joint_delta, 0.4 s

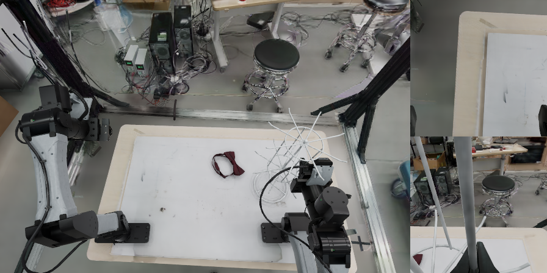R joints 0 5 36 -43 -1 1, 172 -307 279, 98 1 -21, 1 -100 -1, 2. L joints 13 77 97 -84 5 11, 272 358 309, 45 1 -89, 1 -100 0, 98. Camera -121 -15 962, 49 1 -87, 0 -100 -2

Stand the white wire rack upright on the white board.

R500508471504504494498
